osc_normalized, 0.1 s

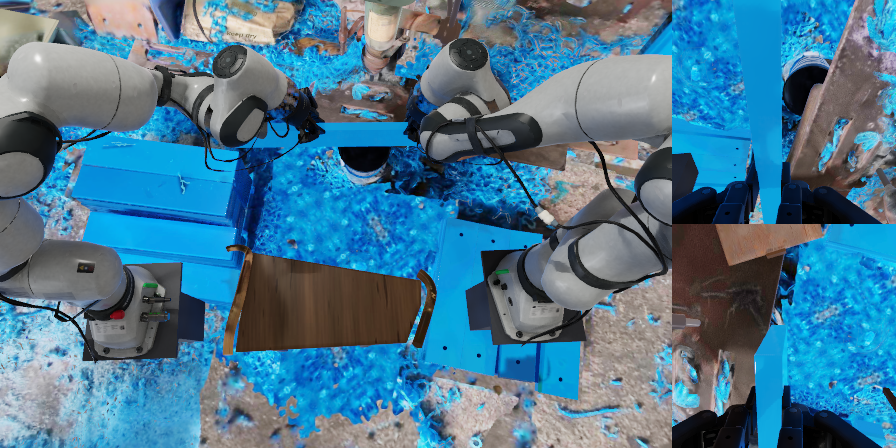R 367 -215 137, 13 14 -98, -99 2 -12, 22. L 368 4 155, 10 -42 -90, 99 -1 12, 22. Camera -175 -17 1163, 28 -1 -96, -4 -100 0

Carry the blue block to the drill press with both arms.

[0.000, 0.000, 0.000, 0.000, 0.000, 0.000, 0.99, 0.000, 0.000, 0.000, 0.000, 0.000, 0.000, 0.99]
